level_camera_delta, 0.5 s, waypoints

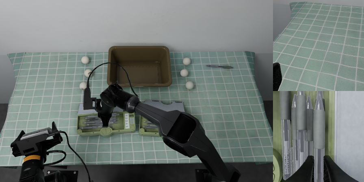R -135 803 262, -27 96 -4, -7 2 100, 10. L -339 689 168, -31 43 85, 95 5 32, 99. Camera 871, 1 91 43, 100 -1 0

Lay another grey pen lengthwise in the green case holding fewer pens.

R500503499500500500495 L500500500500500500501
